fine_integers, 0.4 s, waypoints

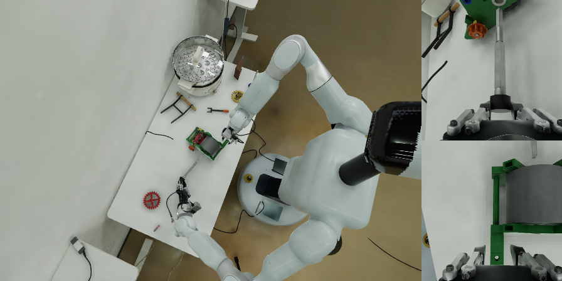R 418 -89 75, 10 24 -97, 95 -30 2, 37. L 576 209 45, 44 -67 -60, -67 20 -71, 28. Camera 390 213 1336, 9 -21 -97, -93 -37 0
41825,-8862,7507,-24101,-17642,-3309,3661,57555,20858,4545,-13814,23961,-13736,2751

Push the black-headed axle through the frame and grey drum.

42102,-8084,4309,-24073,-17673,-3309,3521,57566,20860,4555,-13816,23960,-13733,0
